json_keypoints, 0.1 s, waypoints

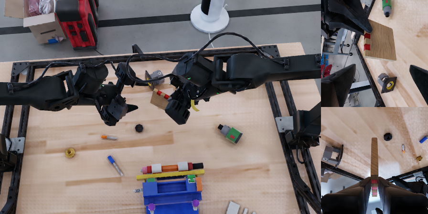R 104 -66 177, 21 57 -79, -85 50 13, 10. L 121 29 179, 21 -80 -56, -45 43 -78, 79. Camera -271 -10 904, 44 -3 -90, -8 -100 -1
{"right": {"points": [78.0, -134.9, 272.2, 116.5, -73.5, 175.4, 91.0, -58.5, 179.4]}, "left": {"points": [96.1, 124.5, 247.1, 98.5, 50.0, 140.8, 143.6, 7.2, 218.0]}}

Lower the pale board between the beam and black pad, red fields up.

{"right": {"points": [65.5, -146.5, 269.7, 112.4, -89.9, 174.2, 94.8, -80.5, 173.3]}, "left": {"points": [96.2, 124.1, 247.9, 98.4, 50.3, 140.9, 143.7, 6.8, 218.4]}}
